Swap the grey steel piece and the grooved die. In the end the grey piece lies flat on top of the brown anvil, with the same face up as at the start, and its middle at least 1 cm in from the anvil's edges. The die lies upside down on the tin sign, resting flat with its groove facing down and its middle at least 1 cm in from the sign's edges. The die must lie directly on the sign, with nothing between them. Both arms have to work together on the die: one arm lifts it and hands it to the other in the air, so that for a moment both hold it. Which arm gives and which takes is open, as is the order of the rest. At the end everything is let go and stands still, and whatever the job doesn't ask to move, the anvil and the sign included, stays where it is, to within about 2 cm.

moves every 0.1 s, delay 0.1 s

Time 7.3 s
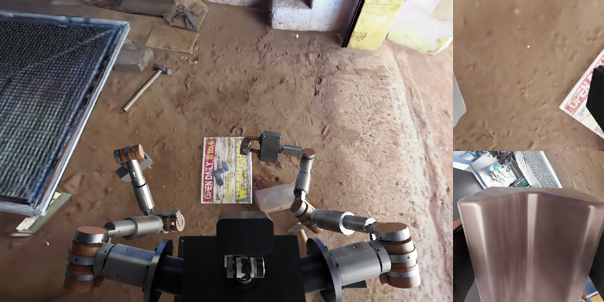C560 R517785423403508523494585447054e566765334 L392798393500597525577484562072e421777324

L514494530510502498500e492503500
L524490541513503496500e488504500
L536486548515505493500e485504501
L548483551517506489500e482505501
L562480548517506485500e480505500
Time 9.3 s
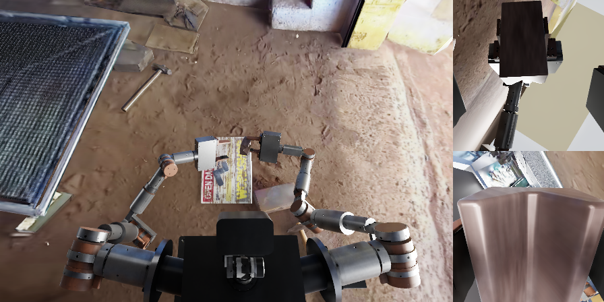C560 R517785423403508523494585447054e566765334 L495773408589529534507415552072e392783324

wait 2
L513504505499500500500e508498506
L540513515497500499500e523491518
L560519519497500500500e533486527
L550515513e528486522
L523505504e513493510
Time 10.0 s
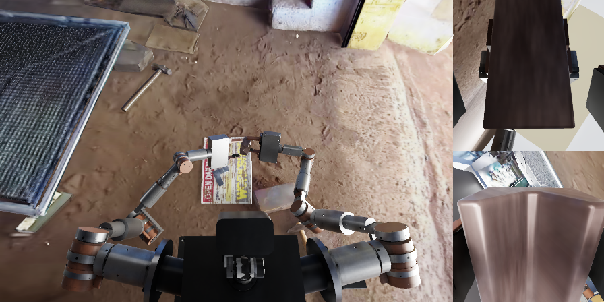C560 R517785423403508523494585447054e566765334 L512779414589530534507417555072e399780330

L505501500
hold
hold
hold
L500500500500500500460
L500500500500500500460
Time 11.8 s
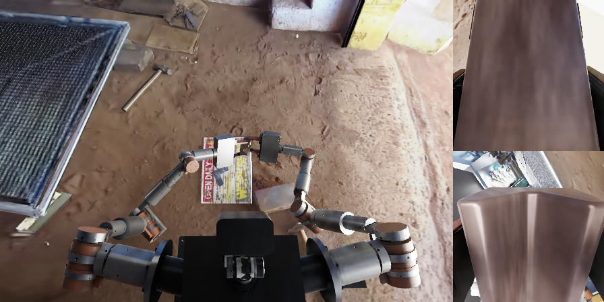C560 R517785423403507523494585447054e566765334 L516779414589530533507417555054e402778332

L500498500
L500497500
L500498500e496498504
R500500500501500500519e509508496 Le496498504
R500500500500500500519e509508496
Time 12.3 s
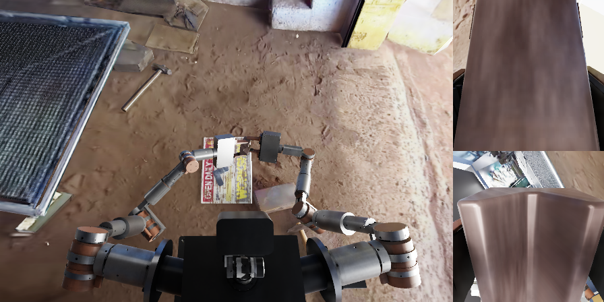C560 R517784423403506523493584447059e568767333 L515779414589531533508417555054e402778332

R500501499500500499513
L500498501
hold
hold
hold
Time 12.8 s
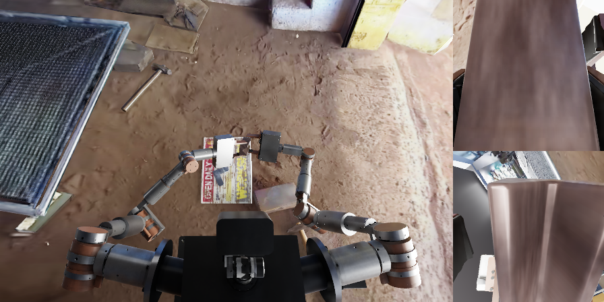C560 R517784423403507523493585447073e569768332 L515780414589532533508418556054e401778333

hold
hold
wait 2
R527499497500500501500e513508498
R573495484e537523493
R581495479e542526489
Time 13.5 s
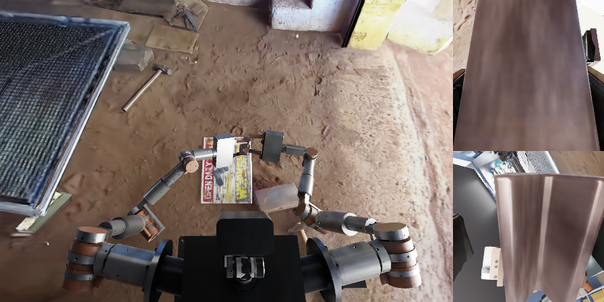C560 R525782421403505522492585447073e572770332 L515780414589531533508417556053e401777333

R541501488e523514493
R509503497
hold
hold
hold
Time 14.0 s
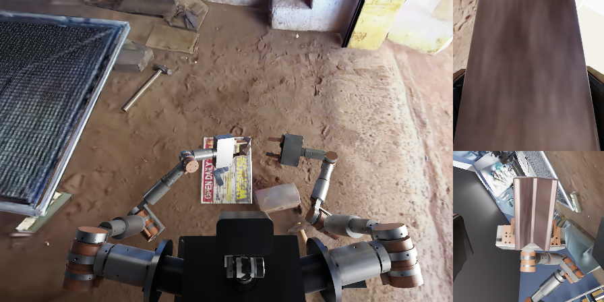C560 R542782417403506523493585447073e583776329 L515780414589531533508418556053e401777333

L499507503502500503490e500499501
L494530511508500510490e499499502
L486557521515500519490e498499502
L477580526520501527490e497499503
L466594527525505534490e496498504
L455601525529510540490e496498504
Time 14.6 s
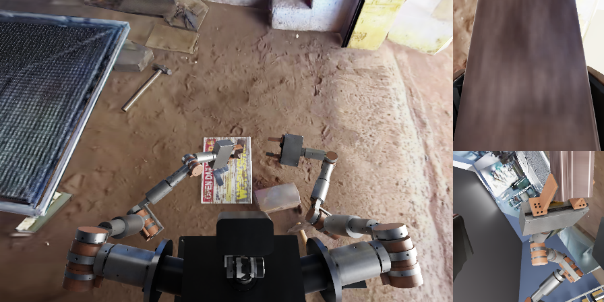C560 R542783417403506523493585447073e583776329 L505813425573553543545415528053e400777334

L445600521530515543490e496498504
L439594515528520544490e496498504
L438584509525523544490e497497505
L441570504520524540490e497497504
L448554501516523534490e497498503
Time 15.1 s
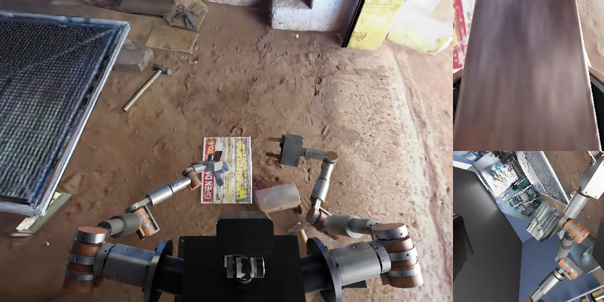C560 R542783417403506523493585447073e583776329 L476856432543573553590467472053e398776336

L460539499511519525490e498499502
L476523499506512515490e499499502
L491508500502503505490e500499501
hold
hold
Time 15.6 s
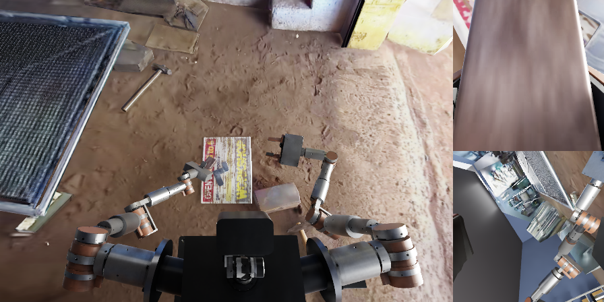C560 R542783417403506523493585447073e583776329 L462869432532577555586501449053e398775337

hold
hold
L500501500
L499502500
L500503500
L500502500
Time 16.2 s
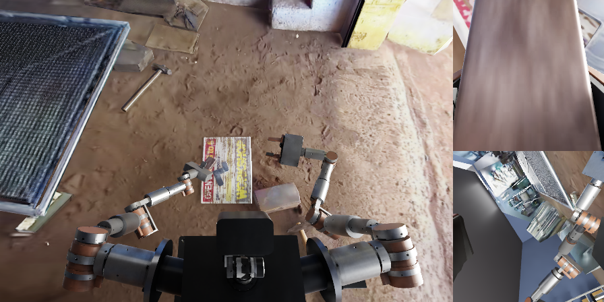C560 R542783417403506523493585447073e583776329 L462870432532577555586501449053e398775337

hold
L500501500
L500502500
hold
L500501500
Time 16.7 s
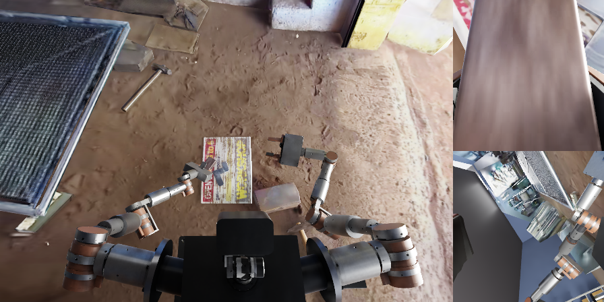C560 R542783417403506523493585447073e583776329 L462871432532577555586501449053e399775337

L500502500
L500502500
L500502500
hold
L500502500
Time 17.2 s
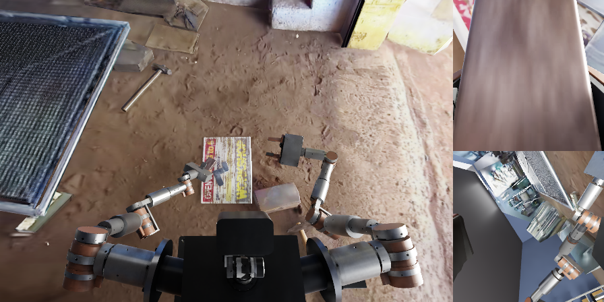C560 R542783417403506523493585447073e583776329 L462872432532577555586501449053e400775337

L500502501
L500502500
L501501500
L500501500
L500502500
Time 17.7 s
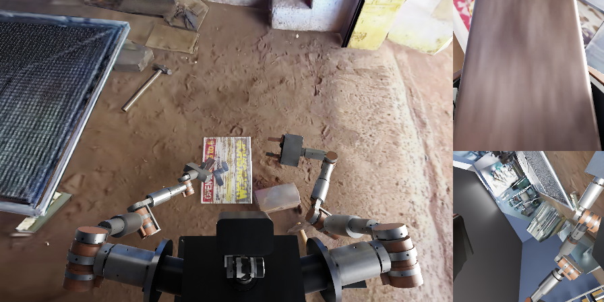C560 R542783417403506523493585447073e583776329 L462873432532577555586501449053e400775337

L500502500
L500502500
L500502500
hold
L500502500
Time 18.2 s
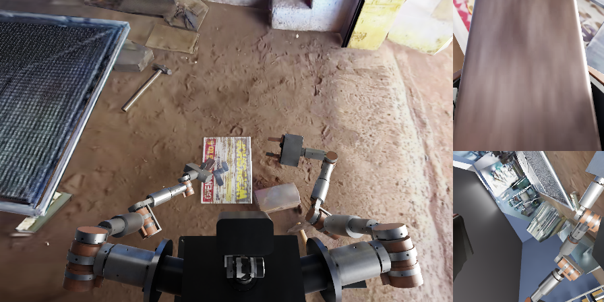C560 R542783417403506523493585447073e583776329 L462873432532577555586501449053e401775337

hold
L501501500
L501502500
L500502500
L500500500
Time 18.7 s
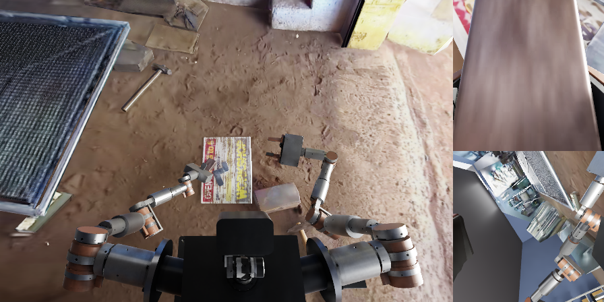C560 R542783417403506523493585447073e583776329 L462874432532577555586501449053e403775337

hold
hold
hold
L500499500500500500514
L500497500
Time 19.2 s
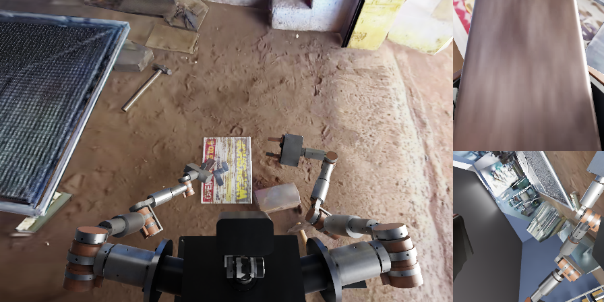C560 R542783417403506523493585447073e583776329 L462874432532577555586501449057e402775337

L506497498500503500496
L511500494500506500488
L510501494500507501500
L508501495500504500500
L507501496500504500500
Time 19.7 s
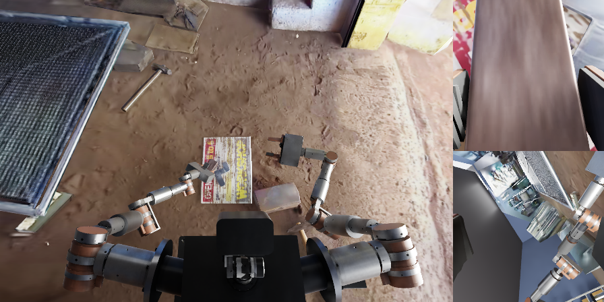C560 R542783417403506523493585447073e583776329 L466872431536577553582501443057e402773339

L510501493500506500500
L512500492500507501500
L507501495500504501500
L507501495500504500500
L510501492500506500500
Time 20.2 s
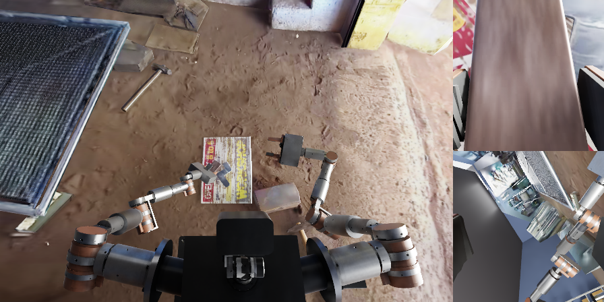C560 R542783417403506523493585447073e583776329 L471872429540576550577501436057e402771342

L512501491500507501500
L507501494500504500500
L506501494500504500500e502502498
L507501492499505500500e503501499
L509501492499505500500
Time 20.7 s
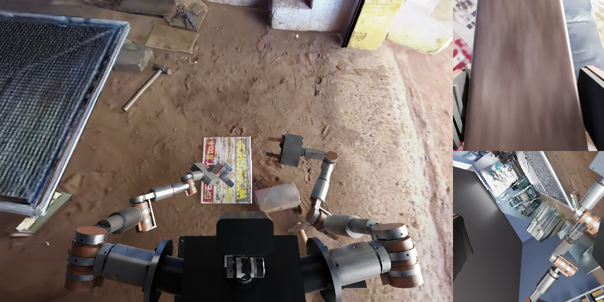C560 R542783417403506523493585447073e583776329 L475872426545576546570502429058e402770343

L509501493500505500500
L507501493500504500500
L506501493500504500500
L505501493500504501500
L505501494500504501500e502503497
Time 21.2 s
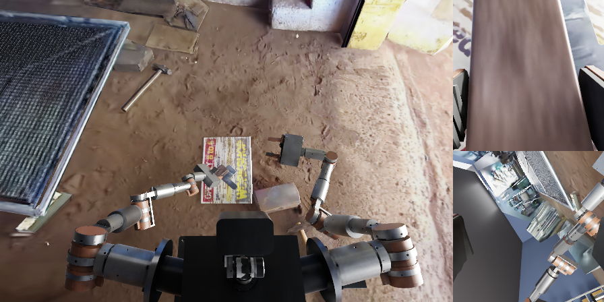C560 R542783417403506523493585447073e583776329 L479872423549576542565501424058e403768345

L504501495500503500500e503504495
L505500495499501499500
L503501495
L503501496499502500500
L502502496499502500500
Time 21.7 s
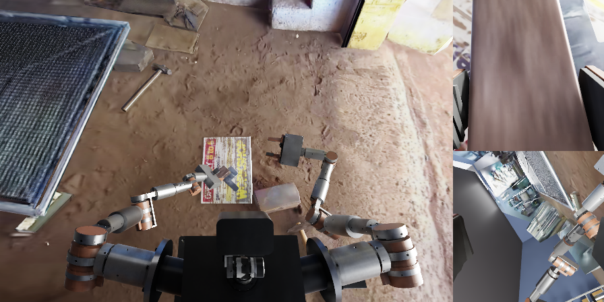C560 R542783417403506523493585447073e583776329 L482872421551576540561501421058e404769344

L502501496500503501500e502507492
L502501496e502510488
L504500496
L502501496500501500500
L502501496500502500500
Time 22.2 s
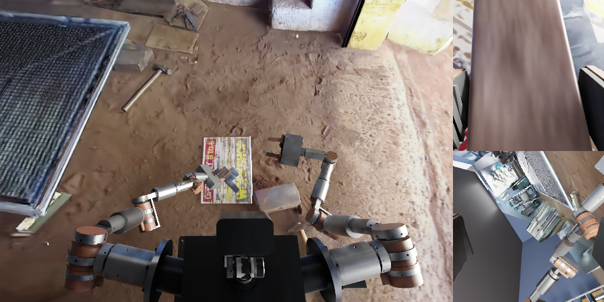C560 R542783417403506523493585447073e583776329 L483872420552576539559501419058e405770343

L502501497
L501501497500502500500e504506492
L501501496e504507491
L503501496
L502501497499501500500
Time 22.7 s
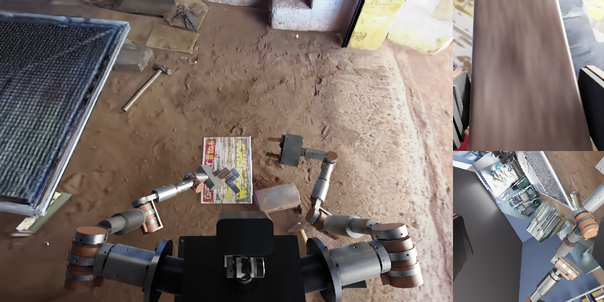C560 R542783417403506523493585447073e583776329 L484872419553576538557501418058e405771341

L502501497499502500500
L502501497
L502501497500501501500e502503495
L502501496e502504495
L501501497
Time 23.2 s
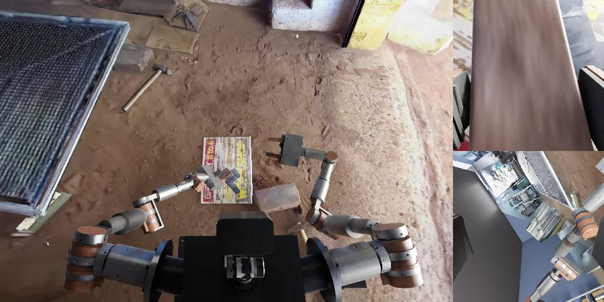C560 R542783417403506523493585447073e583776329 L485872418553576536555501417058e406771341

L500502498
L500502498
L500501498
hold
hold
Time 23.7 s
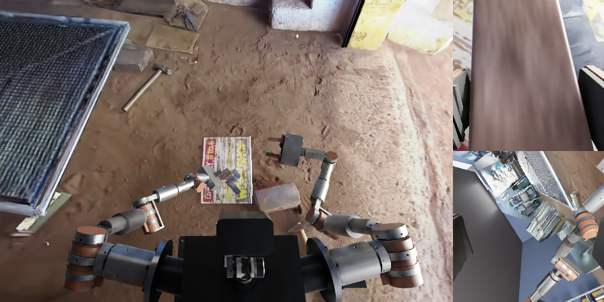C560 R542783417403506523493585447073e583776329 L485872418554576536555501416058e406771341

hold
L499501499500501500515
L499501499500501500515
L500501499500500500505
hold
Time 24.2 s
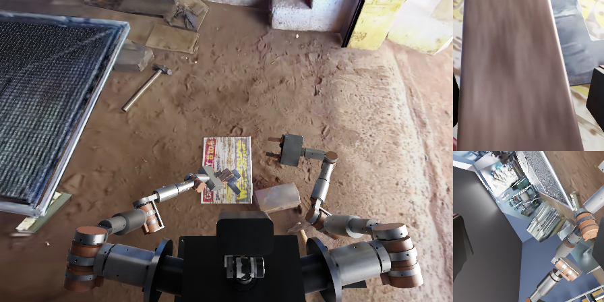C560 R542783417403506523493585447073e583776329 L486872417554576535554501416072e406772341

hold
hold
L500492500
L500485500
L496471496
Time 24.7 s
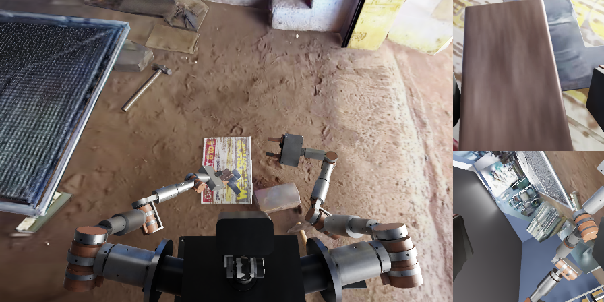C560 R542783417403506523493585447073e583776329 L487869416554576535554500416072e403773340

L493458492
L486455483
L482456475
L478461469
L476463466
